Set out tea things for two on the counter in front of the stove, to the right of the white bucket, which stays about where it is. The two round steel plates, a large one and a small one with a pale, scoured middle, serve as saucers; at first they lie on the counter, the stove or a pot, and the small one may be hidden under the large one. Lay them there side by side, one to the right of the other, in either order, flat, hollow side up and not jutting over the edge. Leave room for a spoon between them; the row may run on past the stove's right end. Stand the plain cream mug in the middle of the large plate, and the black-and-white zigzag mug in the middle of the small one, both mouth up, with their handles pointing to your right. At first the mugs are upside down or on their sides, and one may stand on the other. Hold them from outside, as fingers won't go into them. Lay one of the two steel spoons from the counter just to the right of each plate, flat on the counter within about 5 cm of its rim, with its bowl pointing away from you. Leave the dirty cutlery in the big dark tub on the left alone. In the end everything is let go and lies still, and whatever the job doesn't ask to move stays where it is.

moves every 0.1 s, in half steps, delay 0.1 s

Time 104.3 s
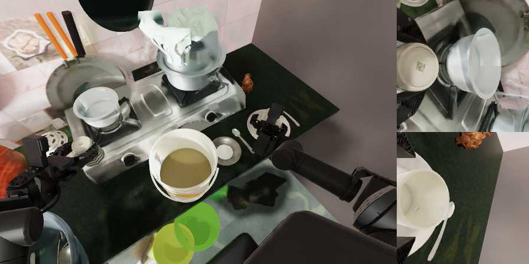C557 R587693387539551577589501455108e621642281 L406658338511550586599499488070e425625204

R486484469
R487486474e500510475
R490486473e496514470
R488488472
R491488479
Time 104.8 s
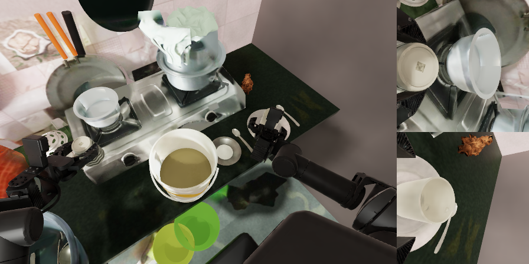C557 R584689381538551577589500455108e622644276 L406658338511550586599499488070e425625204

R491490483
R493494484e492512477
R494496487e490516473
R496496486
R495492488
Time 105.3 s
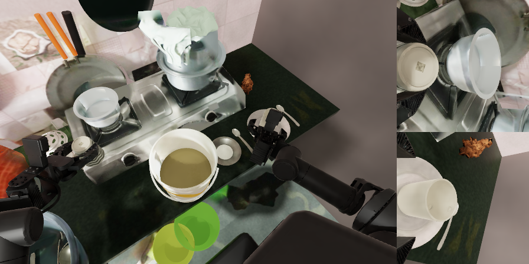C557 R582687377538551577589500455108e620646272 L406658338511550586599499488070e425625204

R495494488
R496498491e488514477
R498500495e488514477
R500502496
hold
